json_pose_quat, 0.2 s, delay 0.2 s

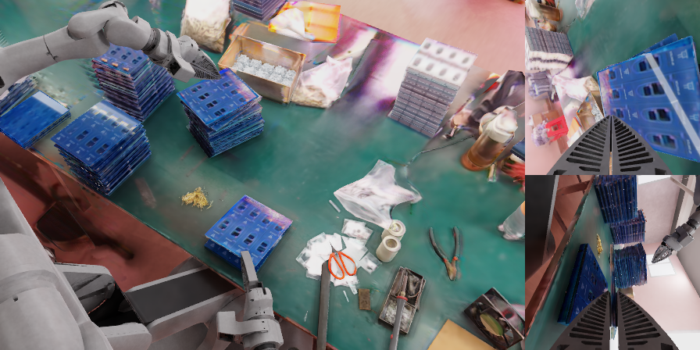R 373 -54 75, 47 87 -15, 20 6 98, 8. L 619 377 245, 66 -12 -74, -71 22 -67, 0. Camera 105 -446 1089, 37 45 -81, 77 -64 0
{"right": {"position": [0.373, -0.054, 0.075], "rotation": [0.112, 0.238, 0.719, 0.643], "gripper": 0.008}, "left": {"position": [0.619, 0.377, 0.245], "rotation": [0.244, -0.565, 0.742, -0.266], "gripper": 0.000}}

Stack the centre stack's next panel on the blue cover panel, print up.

{"right": {"position": [0.369, -0.051, 0.067], "rotation": [0.112, 0.235, 0.720, 0.644], "gripper": 0.000}, "left": {"rotation": [0.244, -0.566, 0.741, -0.266]}}
